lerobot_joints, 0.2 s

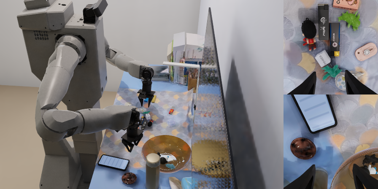R joints -50 -83 83 127 30 10 67, 340 -334 138, 1 0 -100, 51 86 0, 55. L joints 11 40 -39 -120 -40 39 89, 372 89 102, -5 -26 -96, -98 19 0, 41. Camera 497 -1544 1304, -7 82 -56, 100 9 0
{"right_j1.pos": -50.1, "right_j2.pos": -83.0, "right_j3.pos": 82.7, "right_j4.pos": 127.0, "right_j5.pos": 29.8, "right_j6.pos": 9.9, "right_j7.pos": 66.9, "right_grip.pos": 61, "left_j1.pos": 10.6, "left_j2.pos": 40.2, "left_j3.pos": -39.1, "left_j4.pos": -119.7, "left_j5.pos": -40.1, "left_j6.pos": 38.8, "left_j7.pos": 88.9, "left_grip.pos": 46}

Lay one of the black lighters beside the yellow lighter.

{"right_j1.pos": -50.1, "right_j2.pos": -83.0, "right_j3.pos": 82.7, "right_j4.pos": 127.0, "right_j5.pos": 29.8, "right_j6.pos": 9.9, "right_j7.pos": 66.9, "right_grip.pos": 62, "left_j1.pos": 13.7, "left_j2.pos": 35.5, "left_j3.pos": -43.9, "left_j4.pos": -117.3, "left_j5.pos": -38.7, "left_j6.pos": 41.8, "left_j7.pos": 85.9, "left_grip.pos": 48}
